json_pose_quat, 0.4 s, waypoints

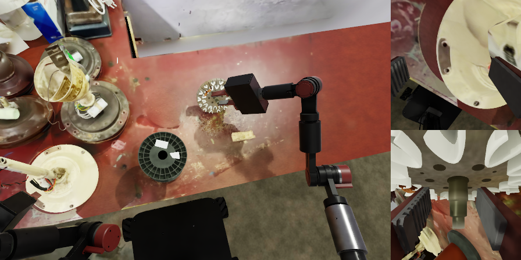R 580 -221 84, 33 64 -69, -50 -51 -70, 39. L 342 401 114, 35 0 -94, 61 -76 23, 70. Camera 267 2 852, 27 -15 -95, -21 -97 9
{"right": {"position": [0.580, -0.221, 0.084], "rotation": [0.388, -0.867, 0.309, -0.050], "gripper": 0.039}, "left": {"position": [0.342, 0.401, 0.114], "rotation": [0.064, 0.923, 0.341, 0.166], "gripper": 0.070}}

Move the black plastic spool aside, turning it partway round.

{"right": {"position": [0.575, -0.228, 0.097], "rotation": [0.386, -0.867, 0.311, -0.050], "gripper": 0.047}, "left": {"position": [0.342, 0.400, 0.114], "rotation": [0.064, 0.923, 0.342, 0.166]}}
